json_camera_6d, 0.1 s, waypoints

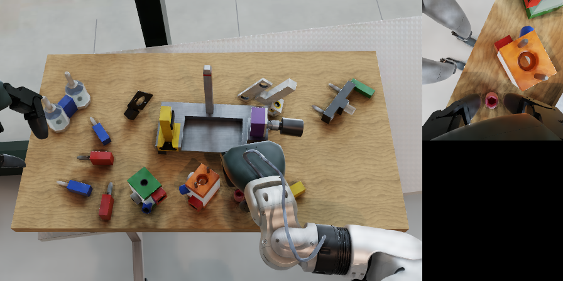R 43 83 742, -22 54 81, -41 -81 43, 28, tips -26 61 124, -25 96 121, -53 37 50. L -239 9 629, 60 64 48, 38 -76 53, 41, tips 20 56 120, 22 103 118, 49 35 46. Camera 803, -3 -46 -89
{"right": {"position": [0.043, 0.083, 0.742], "rotation": [-0.884, 0.242, -0.400, -0.413, -0.805, 0.425], "gripper": 0.028, "thumb": [-0.026, 0.061, 0.124], "index": [-0.025, 0.096, 0.121], "middle": [-0.053, 0.037, 0.050]}, "left": {"position": [-0.239, 0.009, 0.629], "rotation": [-0.701, 0.136, 0.700, 0.382, -0.757, 0.530], "gripper": 0.041, "thumb": [0.020, 0.056, 0.120], "index": [0.022, 0.103, 0.118], "middle": [0.049, 0.035, 0.046]}}

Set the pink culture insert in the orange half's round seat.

{"right": {"position": [0.043, 0.086, 0.743], "rotation": [-0.881, 0.248, -0.404, -0.421, -0.800, 0.428], "gripper": 0.000, "thumb": [-0.025, 0.069, 0.122], "index": [-0.023, 0.089, 0.119], "middle": [-0.053, 0.037, 0.050]}, "left": {"position": [-0.239, 0.008, 0.629], "rotation": [-0.701, 0.138, 0.700, 0.380, -0.758, 0.530], "gripper": 0.045, "thumb": [0.020, 0.057, 0.120], "index": [0.022, 0.102, 0.118], "middle": [0.049, 0.035, 0.046]}}
